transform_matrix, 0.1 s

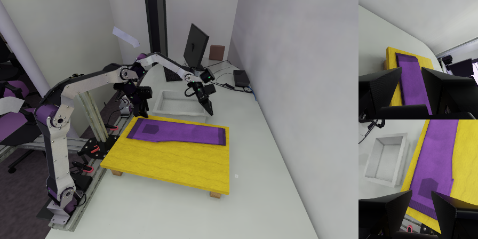R 206 93 211, 28 22 -93, 20 -97 -16, 44. L 510 170 184, 47 -73 -50, -28 -66 70, 45. Camera 436 -492 679, -10 76 -64, 99 13 0
right matrix: 0.939 0.199 0.281 0.206 0.140 -0.966 0.217 0.093 0.314 -0.165 -0.935 0.211; gripper: 0.044
left matrix: 0.840 -0.275 0.468 0.510 0.191 -0.657 -0.729 0.170 0.508 0.702 -0.499 0.184; gripper: 0.045

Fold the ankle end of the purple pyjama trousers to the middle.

right matrix: 0.902 0.286 0.324 0.213 0.204 -0.942 0.266 0.061 0.381 -0.173 -0.908 0.218; gripper: 0.045
left matrix: 0.800 -0.409 0.439 0.522 0.073 -0.660 -0.748 0.158 0.596 0.630 -0.498 0.186; gripper: 0.046
